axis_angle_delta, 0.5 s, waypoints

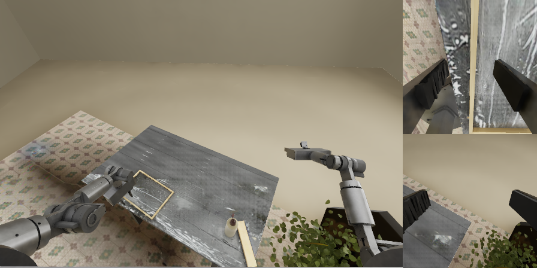R 718 -513 323, 75 -1 -66, 0 -100 1, 96. L 566 439 39, 0 0 -100, 84 -55 0, 53. Base. Camera 61 0 1132, 69 0 -72, 0 -100 0

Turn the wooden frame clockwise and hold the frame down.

right position: 0.0 0.0 0.0
left position: 0.1 -0.1 -0.3; rotation: -0.23 0.18 0.96 0.1; gripper: 3.3
base: 0.0 0.0 0.0
